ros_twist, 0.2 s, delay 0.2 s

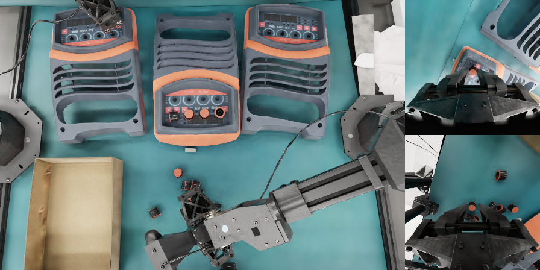R -198 -12 25, -7 16 -98, 88 47 1, 31. L 275 195 91, 5 -9 -99, -85 -52 0, 20. Camera -128 -12 675, 20 -2 -98, -2 -100 1

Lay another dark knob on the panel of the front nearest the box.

right_twist: {linear: {x: -0.003, y: -0.001, z: 0.001}, angular: {x: 0.00, y: 0.00, z: 0.00}}
right_gripper: {position: 0.031}
left_twist: {linear: {x: 0.000, y: 0.000, z: 0.000}, angular: {x: 0.00, y: 0.00, z: 0.00}}
left_gripper: {position: 0.006}
